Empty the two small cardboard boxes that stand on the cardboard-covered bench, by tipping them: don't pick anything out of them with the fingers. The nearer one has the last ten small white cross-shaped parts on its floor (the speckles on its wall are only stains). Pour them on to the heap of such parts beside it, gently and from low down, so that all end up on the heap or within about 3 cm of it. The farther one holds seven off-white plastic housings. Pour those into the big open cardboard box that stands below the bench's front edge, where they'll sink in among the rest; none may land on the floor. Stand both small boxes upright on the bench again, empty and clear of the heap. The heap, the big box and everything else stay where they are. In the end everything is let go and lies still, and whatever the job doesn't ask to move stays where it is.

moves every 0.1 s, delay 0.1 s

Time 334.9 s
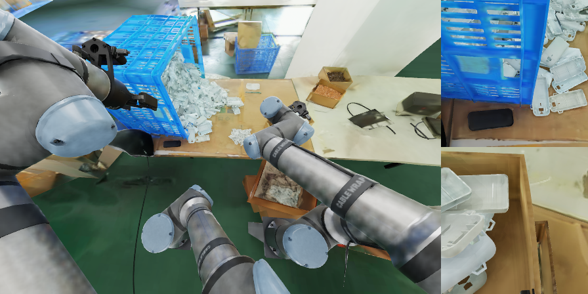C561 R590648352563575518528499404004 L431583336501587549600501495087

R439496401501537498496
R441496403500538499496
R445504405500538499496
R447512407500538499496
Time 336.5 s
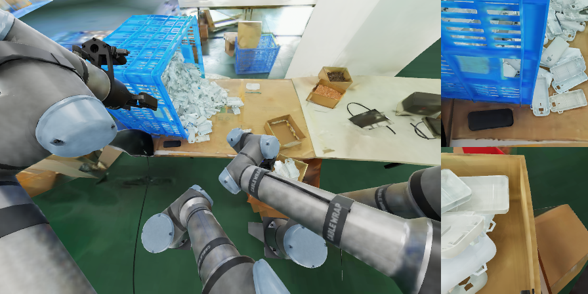C561 R558668296559574468453500412004 L431583336501587549600501495087

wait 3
R499499500501500503496
R499498500501500507496
R500494500503500517496
R501490500504500526496
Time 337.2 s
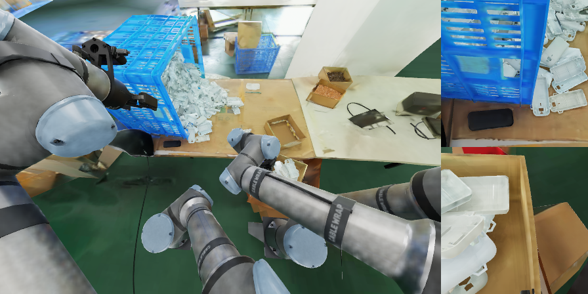C561 R558668296557576469453499412004 L431583336501587549600501495087

R506485499506500536496
R510481498507500544496
R516478497508500550496
R521476497509500553496
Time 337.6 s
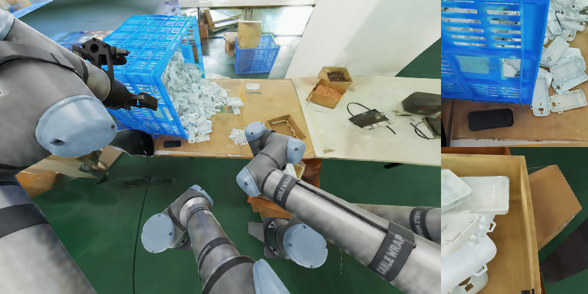C561 R559665296535589471454489412004 L431583336501587549600501495087

R526476496510500555496
R531477495511500555496
R535479495511500554496
R537482495511500552496
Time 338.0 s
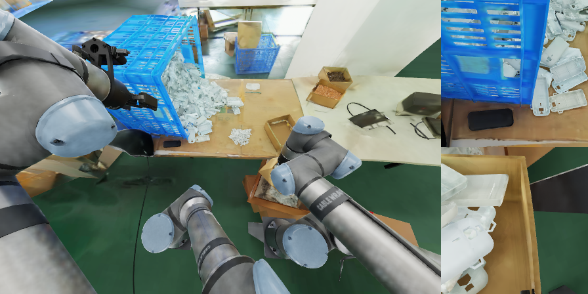C561 R565660294491597476461475411004 L431583336501587549600501495087

R539485495511500549496
R540489495511501546496
R542494495510501543496
R542499494510502541496
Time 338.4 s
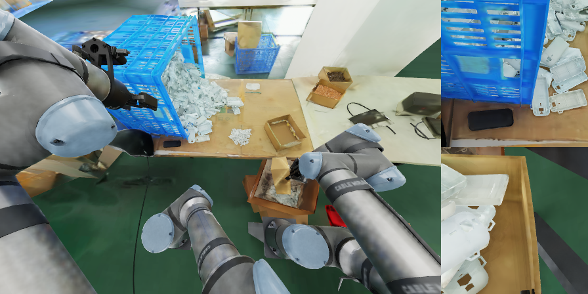C561 R573657293457588482472468410004 L431583336501587549600501495087

R543504493511503540496
R543507491512503539496
R543510489514505537496
R543512487516506536496
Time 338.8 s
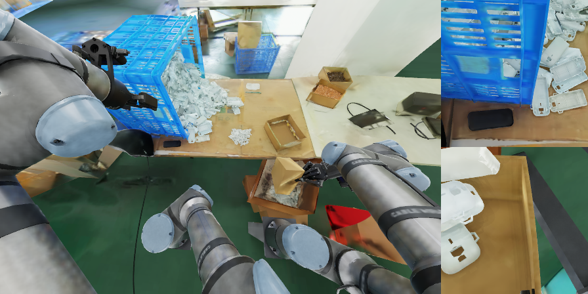C561 R584658290426567489484467407004 L431583336501587549600501495087

R542516485518508535496
R541519484519509534496
R539523483519511533496
R537527482519512533496
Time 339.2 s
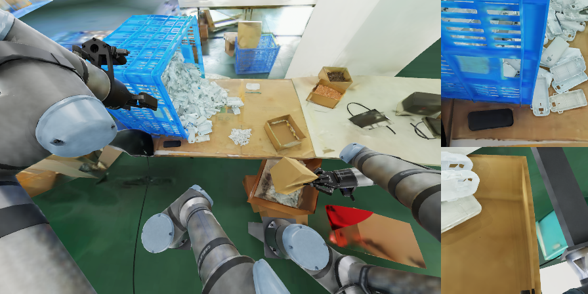C561 R594661287410543501487476404004 L431583336501587549600501495087

R535530482518512533496
R534532482518513533496
R533530484517512534496
R532527485516511534496
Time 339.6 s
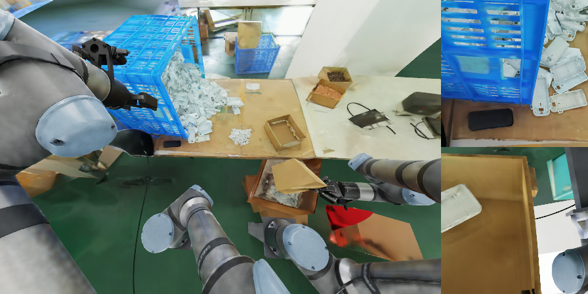C561 R602668282402515514483486402004 L431583336501587549600501495087

R531519487514509535496
R531512488513507536496
R530504490512505536496
R529498491512503536496
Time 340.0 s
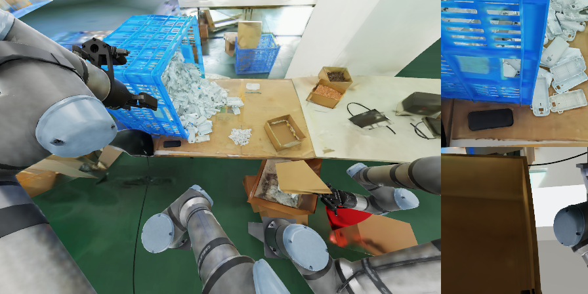C561 R608673279403489521479492402004 L431583336501587549600501495087

R526494493511502533496
R522492494510501530496
R517493496507501523496
R512494497506500518496
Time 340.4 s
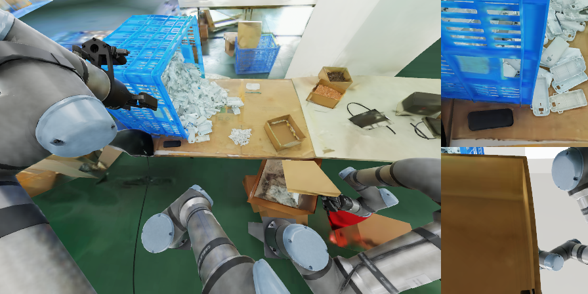C561 R615672277412457521479496402004 L431583336501587549600501495087

R508496498503500511496
R505498499502500507496
R503499500501500504496
hold
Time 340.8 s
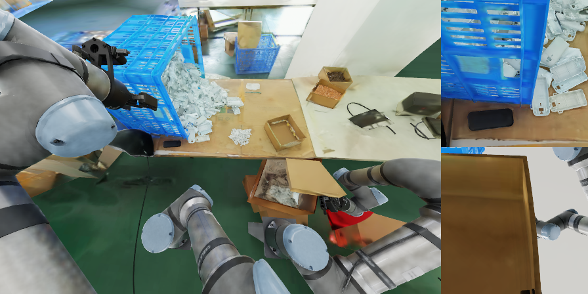C561 R617671276418446519479497402004 L431583336501587549600501495087

hold
hold
hold
hold
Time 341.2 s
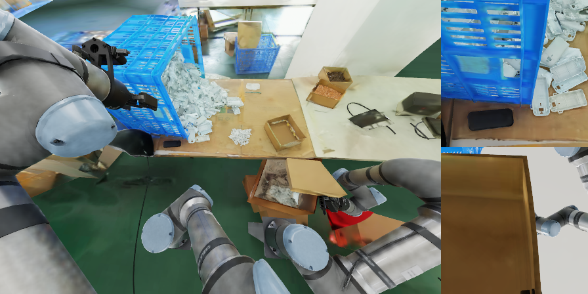C561 R618671276419445519479497402004 L431583336501587549600501495087

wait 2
R498494500499500496496
R495489501498500492496
R488470503494500481496
R481454506491500471496
R470434510488500461496
R461420513485501453496
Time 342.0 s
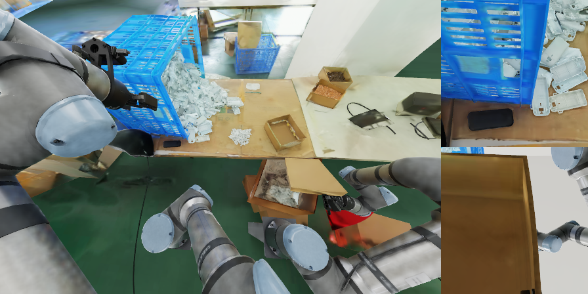C561 R615665277412457520480496402004 L431583336501587549600501495087

R451412516484501447496
R443409518483501444496
R437414523483501442496
R433419528483500440496
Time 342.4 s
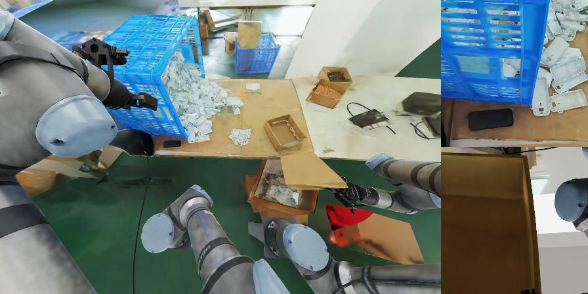C561 R605645281402500522478491403004 L431583336501587549600501495087

R435430541484497440496
R437439552485494439496
R442445567487489439496
R446448579489485437496
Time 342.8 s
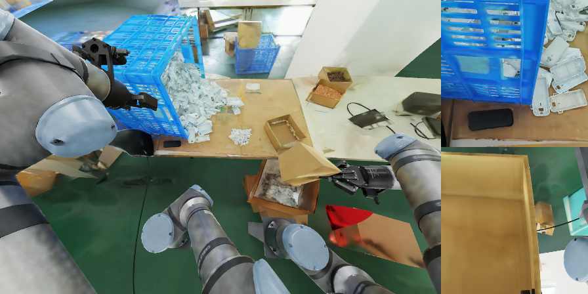C561 R591629289413546515477488403004 L431583336501587549600501495087

R454457590492481435496
R460465600496478435496
R472480605501475436496
R482494606505472440496
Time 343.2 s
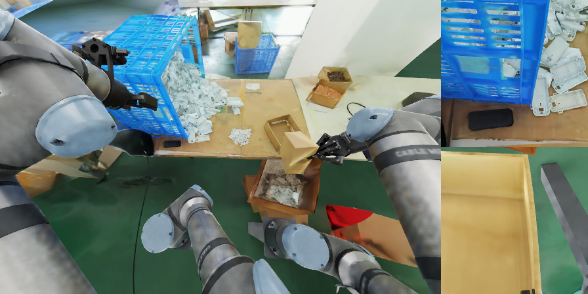C561 R581621307446584495488486402004 L431583336501587549600501495087

R497509606508469444496
R509520605510467446496
R523529605512465450496
R534535604514464453496
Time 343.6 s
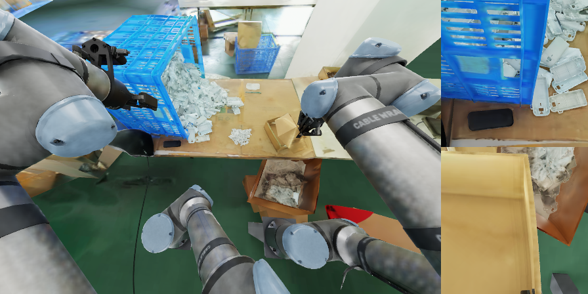C561 R579622328487599490505491401004 L431583336501587549600501495087

R545537603515465459496
R552538601516465463496
R559538598516467468496
R563537596517468472496
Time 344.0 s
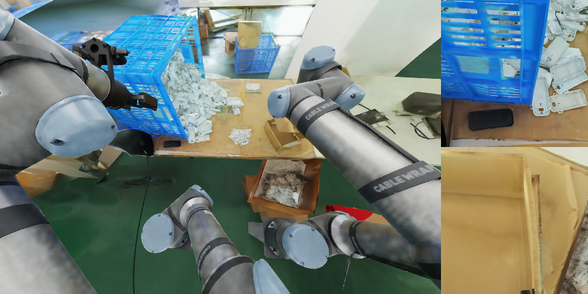C561 R589631356529595507535496406004 L431583336501587549600501495087

R566534595516470476496
R568532594516471480496
R569529593515472483496
R570526594514472486496
